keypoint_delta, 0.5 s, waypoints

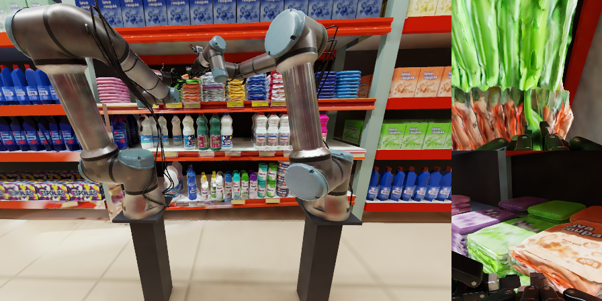R -214 -191 1087, -61 34 72, 76 0 65, 0. L -250 -167 1083, 63 0 78, 0 -100 0, 11. Camera -49, 0 25 97, 100 2 0

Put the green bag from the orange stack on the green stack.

R500500500496500497503500502 L501498328500511501500490501
